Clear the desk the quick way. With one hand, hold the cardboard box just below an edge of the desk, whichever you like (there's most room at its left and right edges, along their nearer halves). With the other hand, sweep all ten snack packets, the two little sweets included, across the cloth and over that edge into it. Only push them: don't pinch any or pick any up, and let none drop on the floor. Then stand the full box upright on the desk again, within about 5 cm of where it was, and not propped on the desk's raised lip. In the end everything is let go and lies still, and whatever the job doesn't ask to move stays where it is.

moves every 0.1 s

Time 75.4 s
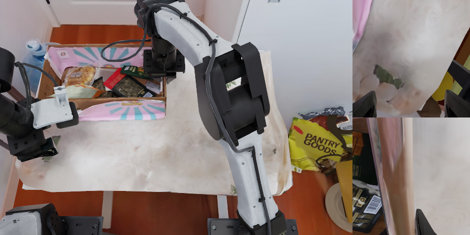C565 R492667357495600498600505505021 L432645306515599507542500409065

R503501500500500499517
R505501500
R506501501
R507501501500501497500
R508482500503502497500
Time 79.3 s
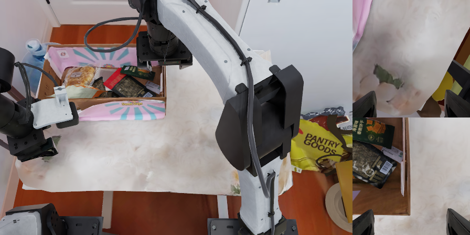C565 R494638349498599514600501507068 L432645306515599507542500409065

done
